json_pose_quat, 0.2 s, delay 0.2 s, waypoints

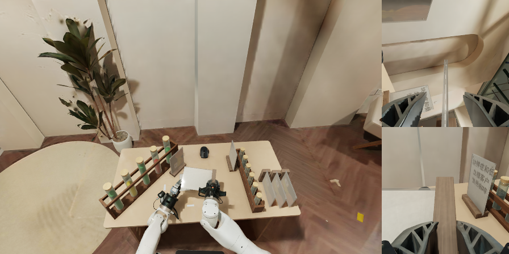R 543 -85 197, 93 -14 -33, -15 -99 0, 23. L 547 104 165, 83 -47 31, -33 4 94, 39. Camera -59 8 1243, 71 3 -71, 3 -100 -2
{"right": {"position": [0.543, -0.085, 0.197], "rotation": [0.042, 0.814, -0.059, 0.576], "gripper": 0.023}, "left": {"position": [0.547, 0.104, 0.165], "rotation": [0.673, 0.525, 0.262, 0.450], "gripper": 0.039}}

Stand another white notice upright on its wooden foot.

{"right": {"gripper": 0.000}, "left": {"position": [0.553, 0.084, 0.167], "rotation": [0.674, 0.526, 0.264, 0.447], "gripper": 0.000}}
